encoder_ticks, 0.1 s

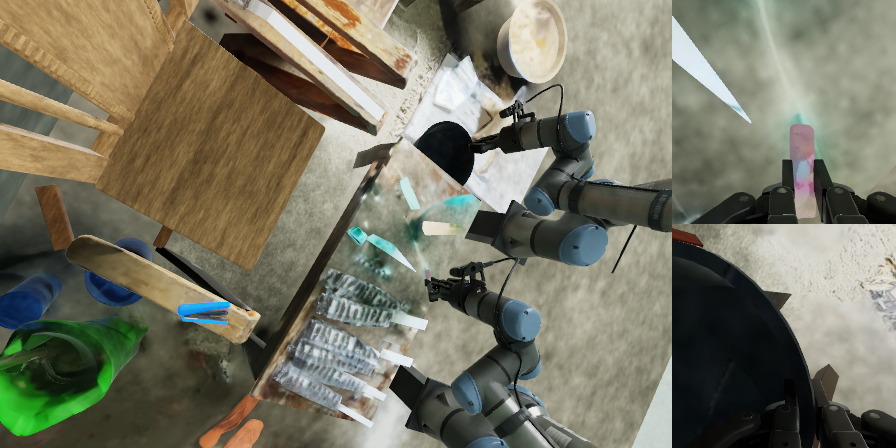R joints -108 -108 -153 0 109 24, 293 -449 429, 22 27 -94, -62 -70 -35, 12. L joints -126 -97 -134 -39 90 17, 248 -34 498, 0 1 -100, -80 -60 0, 16. Camera 967 3 1313, -41 -6 -91, -80 -45 39
818,814,303,2050,3284,2320,12,620,939,528,1604,3076,2236,16

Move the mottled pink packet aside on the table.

832,814,296,2062,3282,2335,0,621,938,528,1606,3076,2236,44
